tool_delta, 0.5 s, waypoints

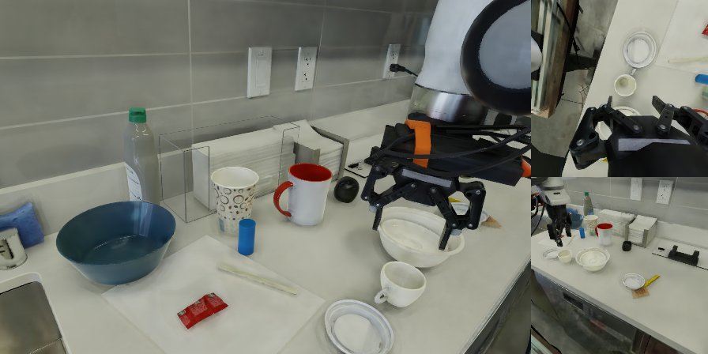R 228 288 412, -1 100 -2, -90 0 43, 88. Camera 396, 3 44 90, 100 -6 0

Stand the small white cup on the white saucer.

R513489519500497507501
